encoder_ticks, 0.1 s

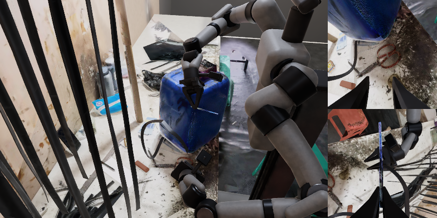R joints -48 58 -63 -134 -12 -23 -49, 253 68 383, -23 71 -66, 31 70 64, 4. L joints 42 58 24 -120 8 -46 -74, 249 185 178, 3 -85 -53, -86 25 -45, 30. Camera 229 766 920, 15 -77 -62, -98 -19 0
1507,2711,1333,526,1911,1781,1495,4,2530,2705,2320,682,2142,1519,1203,30

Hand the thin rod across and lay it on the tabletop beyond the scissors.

1520,2683,1232,458,1854,2007,1511,0,2540,2692,2303,679,2132,1527,1205,29
